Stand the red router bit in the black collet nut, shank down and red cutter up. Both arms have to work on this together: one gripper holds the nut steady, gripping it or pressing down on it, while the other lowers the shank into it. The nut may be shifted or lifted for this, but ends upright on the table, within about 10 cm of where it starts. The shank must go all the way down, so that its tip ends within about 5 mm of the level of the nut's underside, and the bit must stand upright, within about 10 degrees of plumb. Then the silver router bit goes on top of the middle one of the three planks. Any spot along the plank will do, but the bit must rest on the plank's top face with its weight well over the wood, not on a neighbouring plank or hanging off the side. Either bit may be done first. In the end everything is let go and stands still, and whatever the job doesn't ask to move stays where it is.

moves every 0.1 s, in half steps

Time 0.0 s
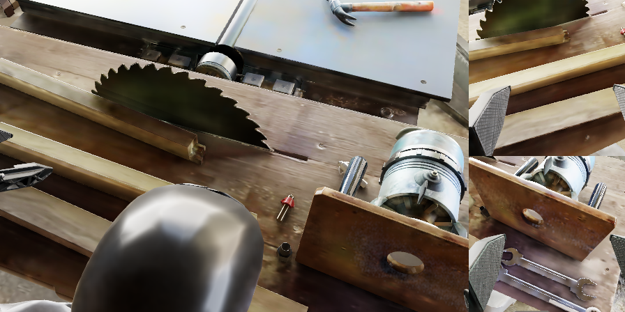C553 R569610291494562579600503506083e556606229 L440612336553560560576497436082e411609278

R495502504513490500460 L508514498507508489468
R490502507525482500460 L515528495514518477468
R484506516534474502462 L529540499517524469481
R480512521531472505482 L537550505514528470500
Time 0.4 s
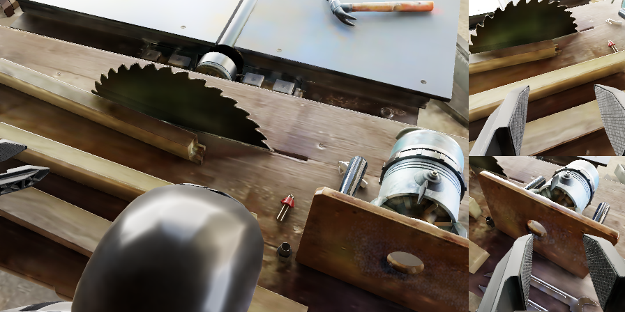C553 R568609292486547587599501515035e556613227 L442615335566545560570493429051e410619276

R477514526531472505493 L550550511511528469500e501564491
R476512529531472505500 L556548518511528469500
R473510534533470504500 L566542523512528467500
R474510538533470504500 L574540527512528467500
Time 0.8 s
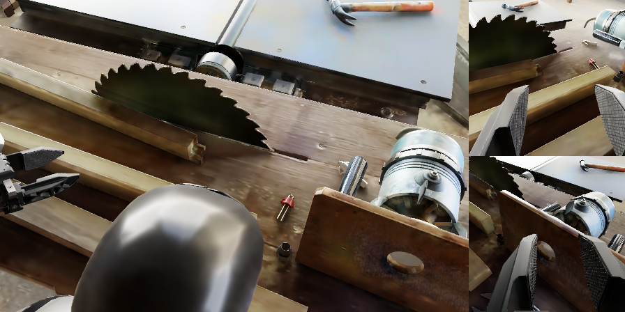C553 R565610296473530592596500528031e557622227 L448622338579527554559487420051e411629275

R479508528521478501500 L556528518508522479500
R479508528515482501500 L558526517503520484500
R476504529517482501500 L562526524506520487500
R473500534521478501500 L574526529508524485500
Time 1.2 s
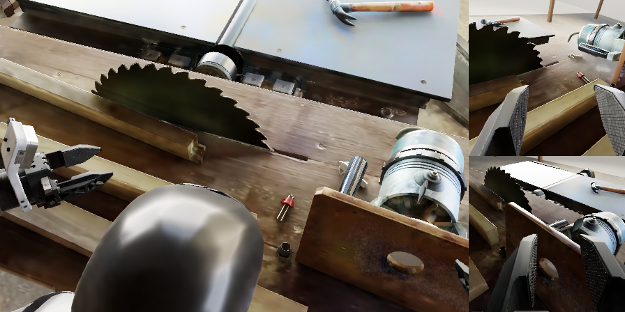C553 R563612302462515591592497539031e558628230 L460627344589512544546483413051e412637282

R472500536521478500500 L579528529507524489500
R470500539520478498500 L579526529506522494500
R471500541520478496500 L580524527506520498500
R478502530513484496500 L556518518504514499500
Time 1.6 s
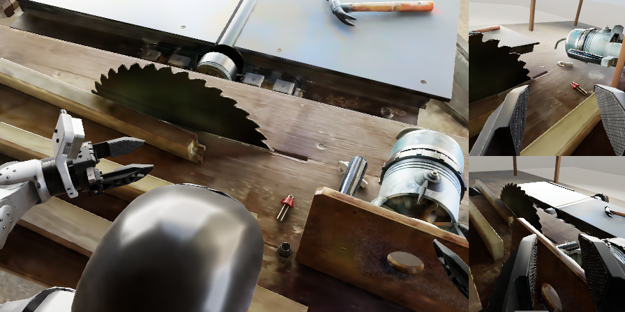C553 R558611308450503587586492550031e561631234 L473631349594506534534484408051e415640292

R477502535510484493500 L556518518503514503500
R473500540512482492500e519492527 L566516521506516506500
R467498548515478489500 L579516525507518510500
R473498534512484492500 L555516514505512509500
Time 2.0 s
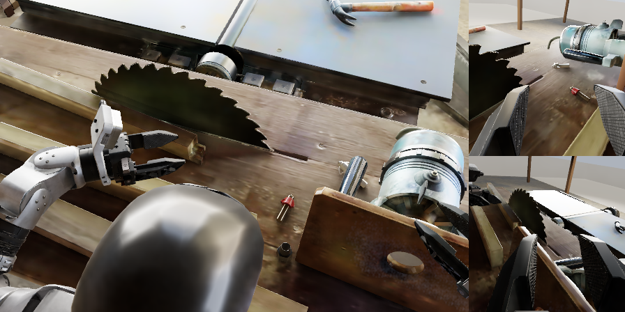C553 R555612314443499582581486557031e563631239 L482633353596506527527486405051e418641301

R472496536511484488500 L555516514504512511500
R467498542510484484500 L562512518507512515500
R462496552512480479500 L579512523509516516500
R472502536508486485500 L555518514504510513500
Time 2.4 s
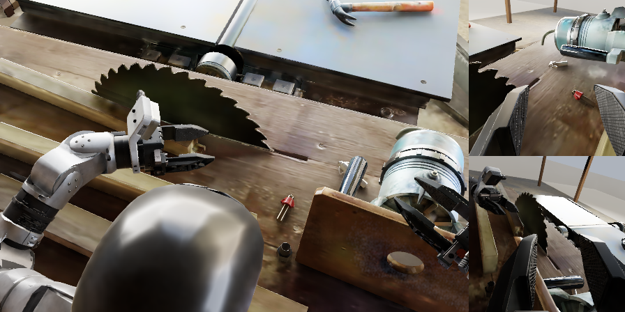C553 R550611322434497575573475564031e567629247 L495636357598513518519491402051e425641312

R473502534505488482500 L555516514505508515500
R470504537504488480500 L562512516508508518500
R462500546506486473500 L576510522511510520500
R472504532502490480500 L553512514507508517500
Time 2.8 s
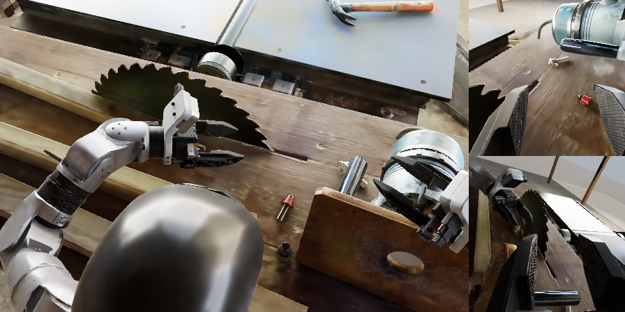C553 R544611329428503570565465568031e569626255 L506639360597521513515495401051e433640320

R474512531500492479500 L553516514506506517500
R471512534501490477500 L562510516507504517500
R465510543503488472500 L576508520510504518500
R476514531500492479500 L551506515509502516500
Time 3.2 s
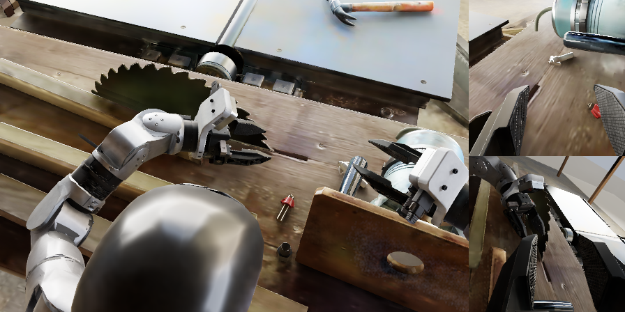C553 R539612335425511565556457571031e570625263 L517643362595531511512498401051e443639326

R478518528495494478500 L550510518511500515500
R474514531496494476500 L560508516512500517500
R468510538499490471500 L578508519514500518500
R479510526499494477500 L550500518513498515500
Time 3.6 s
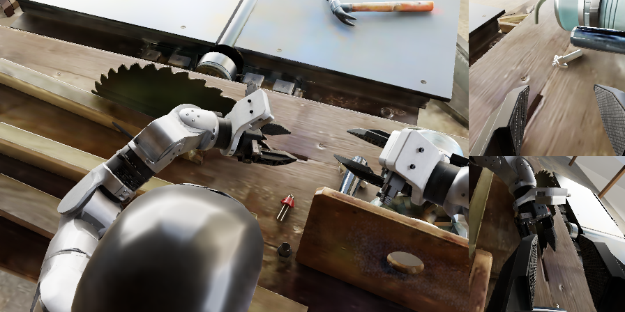C553 R534615341424522561546452574031e570624270 L528648365591540512512503401051e453637329

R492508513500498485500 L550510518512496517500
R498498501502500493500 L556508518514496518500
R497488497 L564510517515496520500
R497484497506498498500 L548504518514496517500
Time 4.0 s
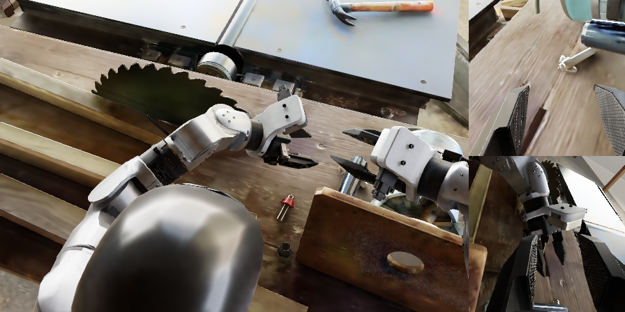C553 R534617342425525561545452575031e569624272 L536652366586549515513507401051e462634330

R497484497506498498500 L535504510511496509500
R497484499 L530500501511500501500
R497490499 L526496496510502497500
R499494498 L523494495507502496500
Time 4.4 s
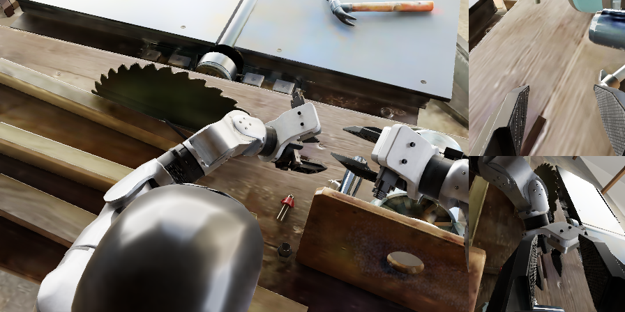C553 R534615342425524561544450575031e569623272 L541658367582554518515510402051e468634330

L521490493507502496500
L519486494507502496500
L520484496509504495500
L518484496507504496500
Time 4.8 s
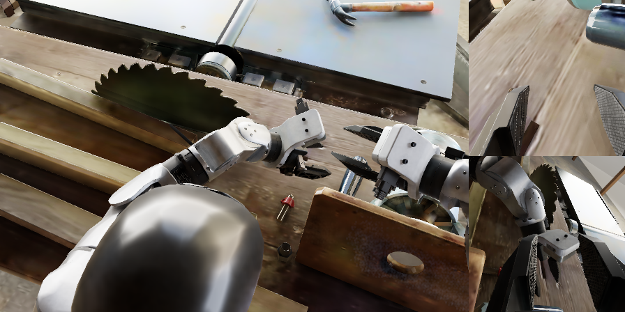C553 R534615342425524561544450574031e569623272 L543660366583553518515510402051e469635329

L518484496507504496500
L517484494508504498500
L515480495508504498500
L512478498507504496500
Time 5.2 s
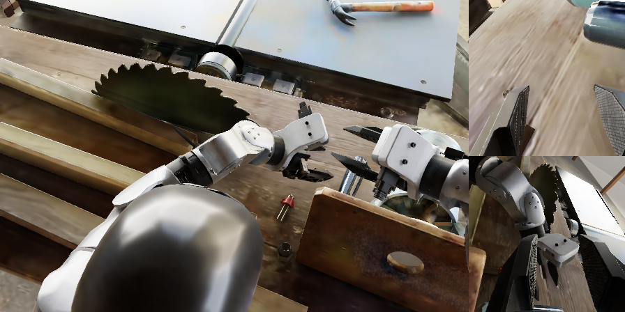C553 R534615342425524561544450574031e569623272 L544661366582554518515510402051e470636328

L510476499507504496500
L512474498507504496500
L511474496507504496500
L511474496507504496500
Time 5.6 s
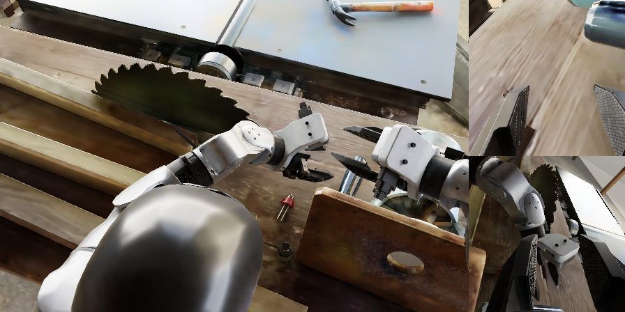C553 R534615342425524561544450574031e569623272 L544661365583553518515510402051e470636328

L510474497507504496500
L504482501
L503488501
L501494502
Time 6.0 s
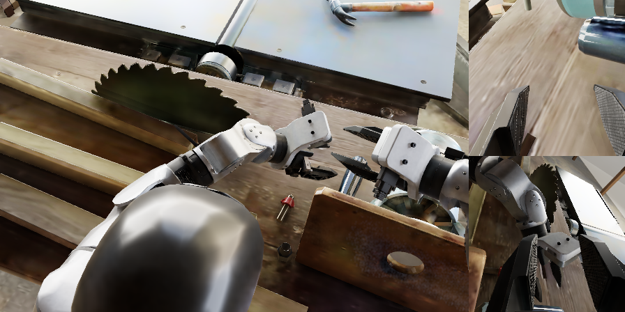C553 R534615342425524561544450574031e569623272 L545659365584552518514512402051e471635329

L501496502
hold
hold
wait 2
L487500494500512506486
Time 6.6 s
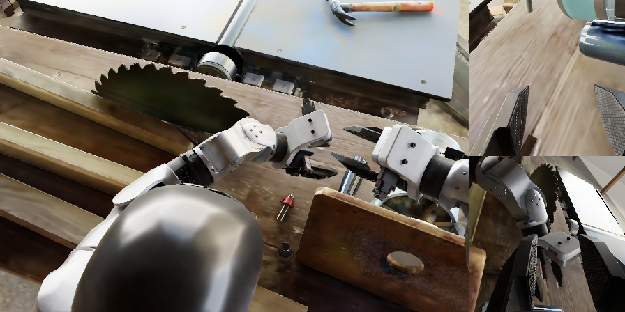C553 R534615342425524561544450574031e569623272 L545658365584552518513513402048e470635329

L476500485502526514486
L473500475502534518492
L476504466502536518500
L481504460500538519500
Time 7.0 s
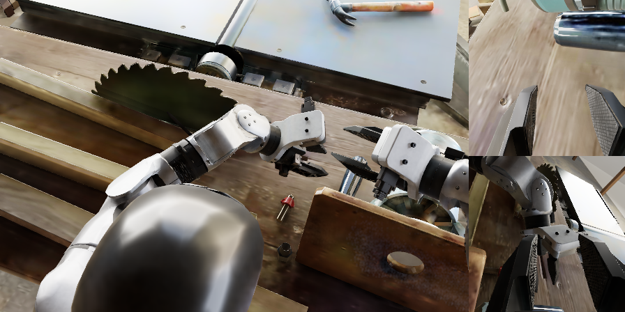C553 R534615342425524561544450574031e569623272 L541657361581559502492514401038e469631330

L482502457502538518500
L484502457502538520500
L481506456500536521500
L485506459500534521500
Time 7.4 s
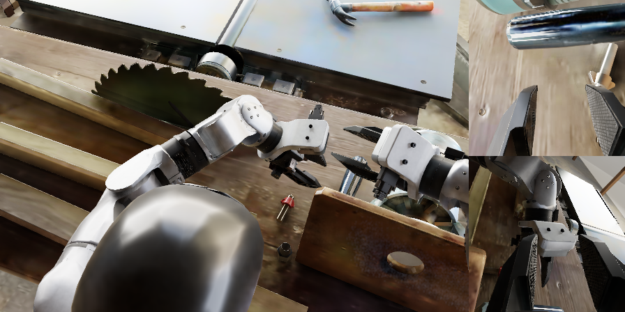C553 R534615342425524561544450574031e569623272 L539656353573567485468514406038e469628331

L486508463501528516500
L488508470500522515500
L491508480499516509500
L494506487501512508500
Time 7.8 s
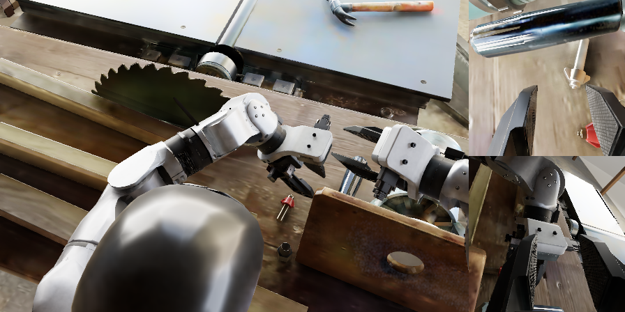C553 R534615342425524561544450574031e569623272 L537656349565572477455512411038e470626331

L496506487501510508500
L497504484501510508500
L497504484501512508500
L496504482500512506500
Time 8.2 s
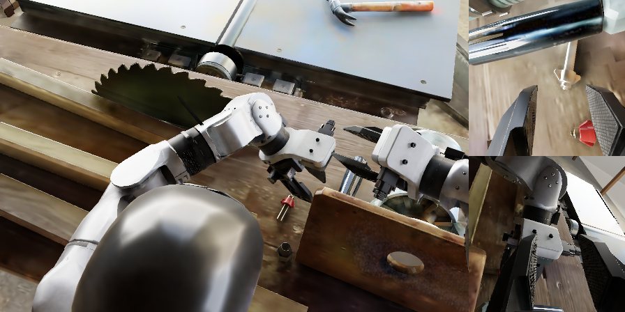C553 R534615342425524561544450574031e569623272 L536656346561575473449511415038e471625331

L495504485500512506500
L495504491500506506500
L496504495
L499504498
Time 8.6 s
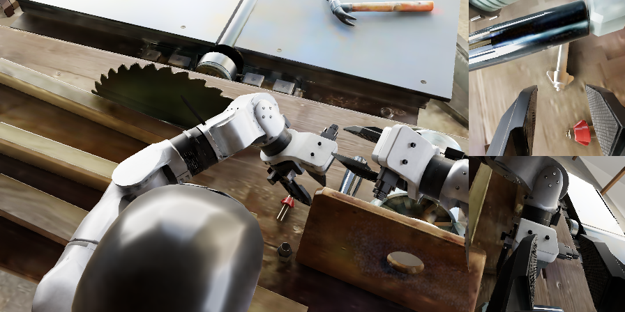C553 R534615342425524561544450574031e569623272 L536656345558576472445511417038e472624331

L499504498
L498504501
L498504501
hold
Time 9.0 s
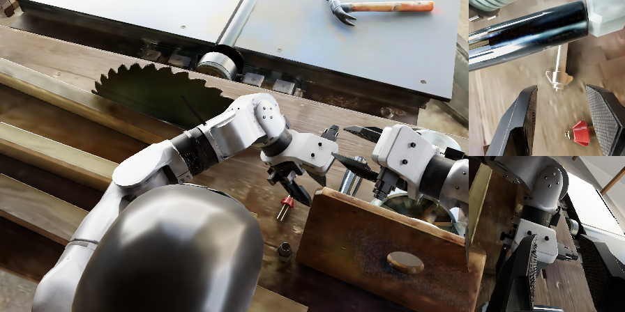C553 R534615342425524561544450574031e569623272 L536656345558577472445511417038e472624331

hold
hold
hold
L509518495498494501500
L515532493498488501500
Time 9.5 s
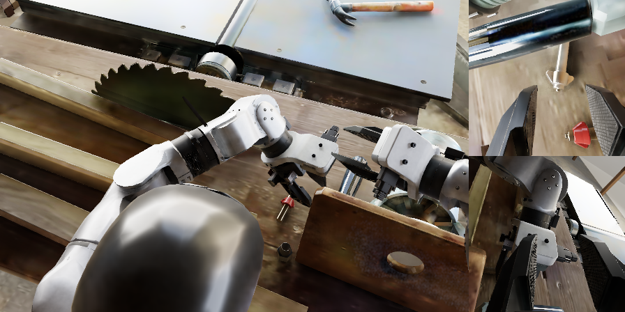C553 R534615342425524561544450574031e569623272 L537658344558577472447510416038e472625330

L518538492500486500500
L513530496500488500500
L511524496502492499500
L508522498
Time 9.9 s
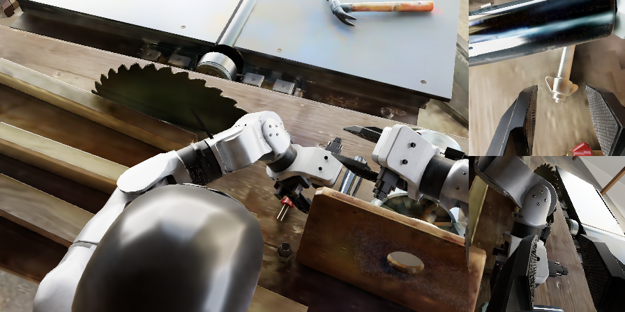C553 R534615342425524561544450574031e569623272 L539663343559577476452510413038e473628330

L508520498
L506514498
L504512499
L502514499
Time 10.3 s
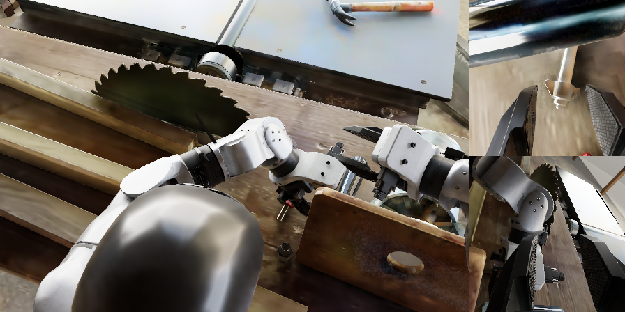C553 R534615342425524561544450574031e569623272 L540665343560577477453510412038e474629329

L504516499
L504518499
L502512499
L500508500
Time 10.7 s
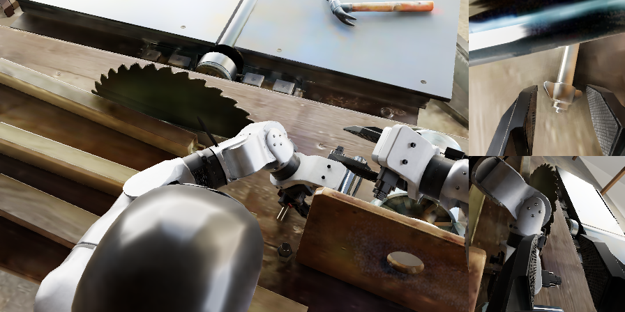C553 R534615342425524561544450574031e569623272 L540667343560577477453510413037e474630329

L499506498
L499506498
L499506498
L499506498
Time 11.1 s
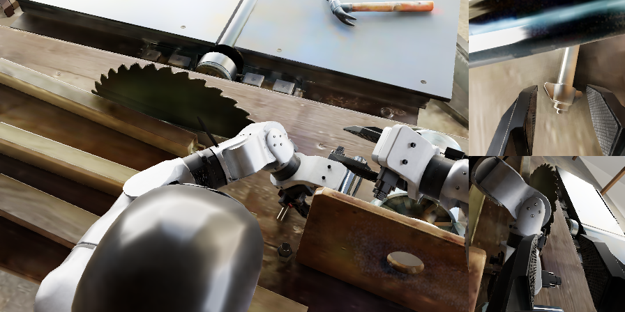C553 R534615342425524561544450574031e569623272 L541667343560577477453511413037e474630329

L499506498
L498506501
L498504501
L498504501
L498504501
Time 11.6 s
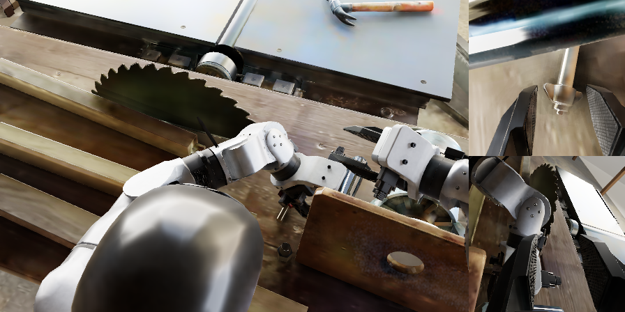C553 R534615342425524561544450574031e569623272 L541667343560576477452511413037e474630329

L497504499
L498504501
L498504501
L501504497498514501500
L503504497498528501500
L501504502501522502500
L497504503503512501500
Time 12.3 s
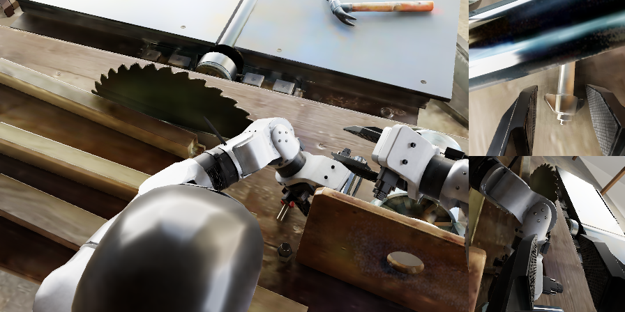C553 R534615342425524561544450574031e569623272 L542667342558575469443510419037e480629327

L493504504
L493504504
L493504504
L494504506
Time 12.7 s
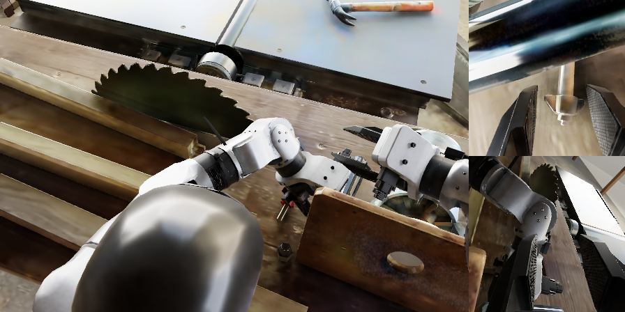C553 R534615342425524561544450574031e569623272 L542667342558575469442511420037e480629327

L493504504
L494504506
L495502504
L496504506
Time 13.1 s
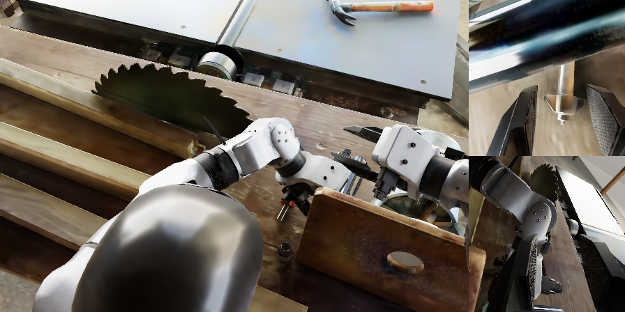C553 R534615342425524561544450574031e569623272 L542667342558575469442512420037e480629327

L495502504
L495504504
L495502504
L495502504
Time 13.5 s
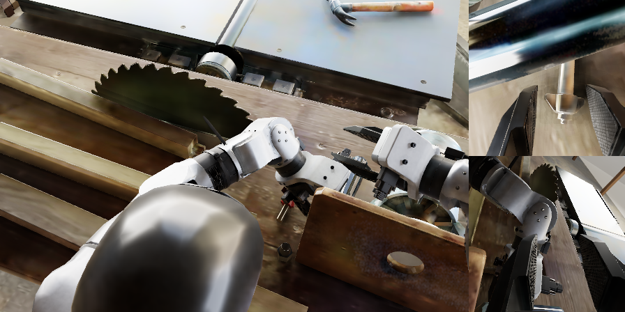C553 R534615342425524561544450574031e569623272 L542667342558576469442511420037e480629327

L495502504
L497502503
hold
hold
